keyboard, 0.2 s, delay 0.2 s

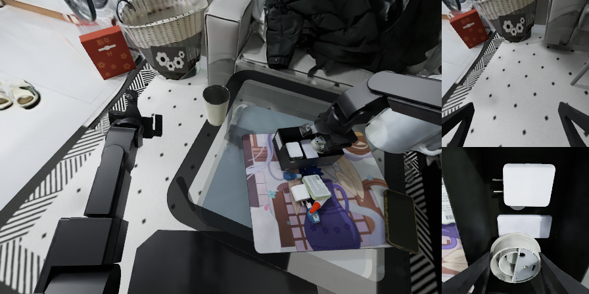R 323 514 307, 2 100 -3, -15 3 99, 53. L -247 509 400, -9 54 84, 99 15 1, 99. Base. Camera 581, 1 87 49, 100 -2 0

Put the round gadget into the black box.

R> a1 f11 s2 x16
